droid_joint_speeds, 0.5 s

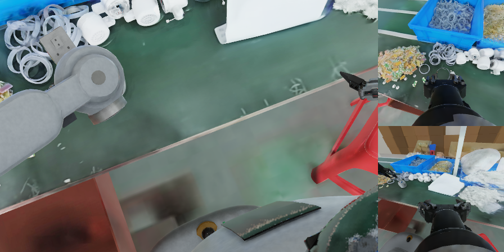R joints -121 74 72 134 20 -33 -38, 292 -351 169, 77 20 -60, 23 -97 -2, 102. L joints 0 -44 64 -110 -130 -2 -78, 485 170 94, 45 16 -88, 27 -96 -4, 56. Camera 86 80 949, 25 -10 -96, -38 -93 0

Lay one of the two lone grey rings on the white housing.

[0.00, 0.00, 0.00, 0.00, 0.00, 0.00, 0.00, 0.00, -0.06, -0.18, 0.11, 0.03, -0.03, -0.19, -0.02, 0.84]
